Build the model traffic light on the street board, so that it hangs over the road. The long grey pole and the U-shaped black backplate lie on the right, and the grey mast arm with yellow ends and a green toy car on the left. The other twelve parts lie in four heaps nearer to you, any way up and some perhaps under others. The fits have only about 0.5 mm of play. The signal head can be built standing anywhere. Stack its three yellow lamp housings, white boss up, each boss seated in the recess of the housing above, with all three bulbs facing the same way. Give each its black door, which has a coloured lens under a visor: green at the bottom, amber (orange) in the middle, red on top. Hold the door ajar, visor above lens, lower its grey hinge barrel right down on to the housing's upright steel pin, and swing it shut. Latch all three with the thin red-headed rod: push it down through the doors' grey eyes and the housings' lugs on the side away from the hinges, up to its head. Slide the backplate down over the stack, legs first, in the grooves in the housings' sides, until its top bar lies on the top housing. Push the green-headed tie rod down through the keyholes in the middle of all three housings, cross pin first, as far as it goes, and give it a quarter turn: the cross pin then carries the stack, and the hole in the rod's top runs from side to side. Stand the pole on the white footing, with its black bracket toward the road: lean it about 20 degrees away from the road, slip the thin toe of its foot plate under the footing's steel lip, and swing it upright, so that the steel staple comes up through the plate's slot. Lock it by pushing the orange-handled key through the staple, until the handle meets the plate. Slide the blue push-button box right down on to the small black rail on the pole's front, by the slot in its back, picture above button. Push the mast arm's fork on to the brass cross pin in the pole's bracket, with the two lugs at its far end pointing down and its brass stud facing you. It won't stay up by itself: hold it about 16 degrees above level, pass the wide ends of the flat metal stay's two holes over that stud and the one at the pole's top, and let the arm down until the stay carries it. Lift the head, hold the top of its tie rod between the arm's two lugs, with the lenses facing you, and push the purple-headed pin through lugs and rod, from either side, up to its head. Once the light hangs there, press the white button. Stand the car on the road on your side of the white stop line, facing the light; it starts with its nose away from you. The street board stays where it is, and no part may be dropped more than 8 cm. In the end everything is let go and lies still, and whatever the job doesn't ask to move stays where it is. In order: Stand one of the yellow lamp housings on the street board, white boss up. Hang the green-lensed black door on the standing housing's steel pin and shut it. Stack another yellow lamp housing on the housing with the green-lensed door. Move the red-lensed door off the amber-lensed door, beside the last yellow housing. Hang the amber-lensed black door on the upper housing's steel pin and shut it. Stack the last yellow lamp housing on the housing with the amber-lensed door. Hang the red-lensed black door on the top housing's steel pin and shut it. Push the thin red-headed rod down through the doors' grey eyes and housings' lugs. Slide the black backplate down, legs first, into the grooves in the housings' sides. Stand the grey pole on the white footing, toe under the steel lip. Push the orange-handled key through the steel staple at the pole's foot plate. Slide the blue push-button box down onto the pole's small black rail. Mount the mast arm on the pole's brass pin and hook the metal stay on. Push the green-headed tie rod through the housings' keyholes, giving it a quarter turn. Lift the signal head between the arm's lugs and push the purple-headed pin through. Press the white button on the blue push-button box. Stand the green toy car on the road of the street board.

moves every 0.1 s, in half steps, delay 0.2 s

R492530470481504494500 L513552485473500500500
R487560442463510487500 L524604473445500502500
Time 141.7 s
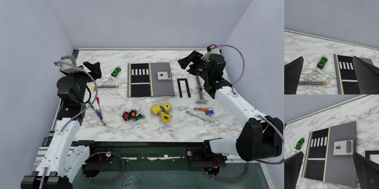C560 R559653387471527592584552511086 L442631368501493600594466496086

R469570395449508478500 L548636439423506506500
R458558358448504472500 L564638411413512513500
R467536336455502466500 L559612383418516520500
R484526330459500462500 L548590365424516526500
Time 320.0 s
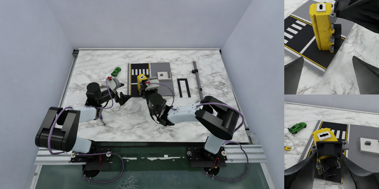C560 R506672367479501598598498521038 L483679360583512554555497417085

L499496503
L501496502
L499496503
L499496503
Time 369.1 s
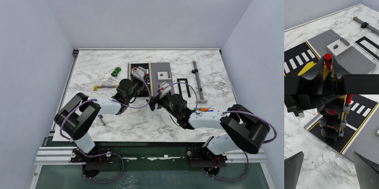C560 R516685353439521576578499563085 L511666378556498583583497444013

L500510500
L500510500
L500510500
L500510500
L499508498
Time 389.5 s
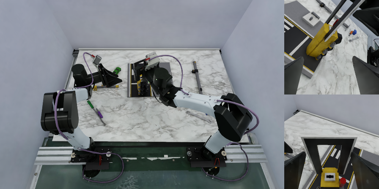C560 R499652379453501588588498547077 L472665372591504540534441427085

R500504500
hold
hold
hold
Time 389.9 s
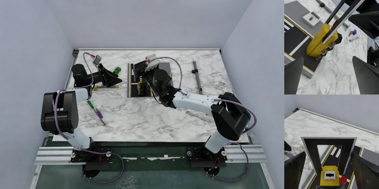C560 R499654379453501588588498547077 L472665372591504540534441427085

R500502500501500502490
R498506501502500504490
R498516501
R498526501
R498532501
R498532501
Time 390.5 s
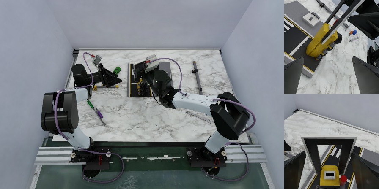C560 R499655379453500589589498547077 L472665372591504540534441427085

R498530501502500504490
R498528501
R498528501
R498528501
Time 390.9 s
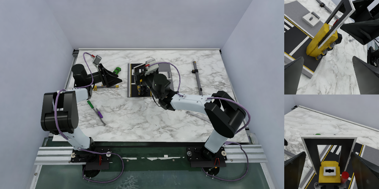C560 R499662379453501589589498547077 L472665372591504540534441427085

R498526501
R498528501
R498528501
R498528501
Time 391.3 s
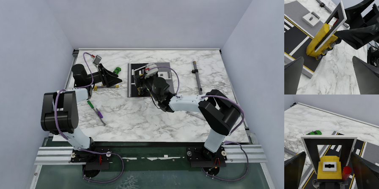C560 R499668379454501589589498546077 L472665372591504540534441427085

R498526501
R498528501
R498530501
R500530500
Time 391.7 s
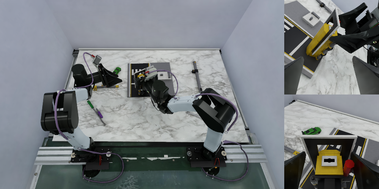C560 R499673379454501589589498546077 L472665372591504540534441427085

R500530500
R500530500498498501490
R500520500
R500508500
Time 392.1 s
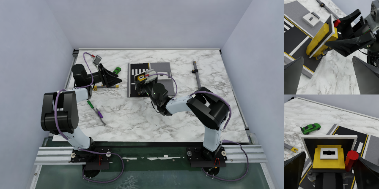C560 R499679379454500589589498546077 L472665372591504540534441427085

R500504500
R500504500
R500504500
R500504500
R500504500
R500504500
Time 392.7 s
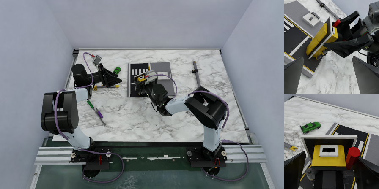C560 R499679379453500588588498547077 L472665372591504540534441427085

R500504500
R500504500
R500504500
hold
R500504500
R500502500500500500514
R500500500500500500509
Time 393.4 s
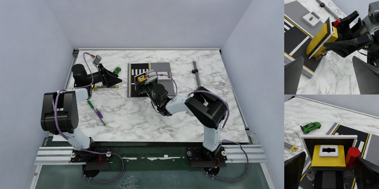C560 R499679379453500588588498547077 L472665372591504540535441427085

R500500500500500500508
hold
R509500482
R516502463
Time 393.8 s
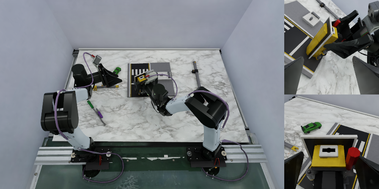C560 R499679379452500588588500548085 L472665372591504540535441427085

R527498445
R530472443506502504500
R537462433504504500500
R545466432499510494500
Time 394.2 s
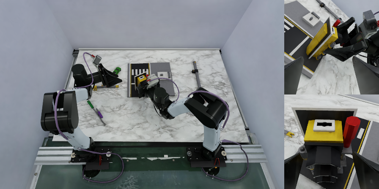C560 R505689373452510587588496548085 L472665372591504540535441427085

R570480424485514478500
R588498420473518462500
R604498430466518457500
R609500440463518456500
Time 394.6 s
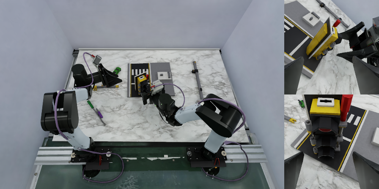C560 R513687361455518587588493547085 L472665372591504540535441427085

R616516450456518455460
R621528457450518453460
R626522467444518454470
R624504475441516460500
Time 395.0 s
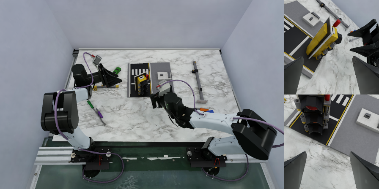C560 R527685353465540585589486543047 L472665372591504540535441427085

R627494483432518464500
R635494485424518468500
R641498498418522473500
R642508509413524478500
